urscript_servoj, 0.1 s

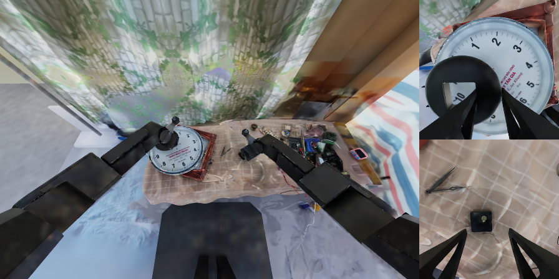R joints -19 25 40 -69 -29 7 57, 525 -195 47, 21 12 -97, 54 -84 1, 74. L joints 23 -30 -44 78 38 1 -63, 547 204 108, 23 -13 -96, -49 -87 0, 41. Torso joints 123. Base. Camera 217 24 700, 51 -1 -86, 0 -100 1
servoj([-0.3303, 0.4280, 0.7062, -1.2031, -0.5106, 0.1273, 0.9944]) # right
rq_move(65) # right
servoj([0.4076, -0.5194, -0.7689, 1.3603, 0.6643, 0.0112, -1.1020]) # left
rq_move(150) # left
set_torso([0.123])
set_base([0.000, 0.000, 0.0000])

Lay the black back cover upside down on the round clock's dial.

servoj([-0.3305, 0.4200, 0.7111, -1.1793, -0.5037, 0.1349, 0.9621]) # right
rq_move(64) # right
servoj([0.4076, -0.5002, -0.7803, 1.3042, 0.6571, -0.0067, -1.0599]) # left
rq_move(183) # left
set_base([0.000, 0.000, 0.0006])
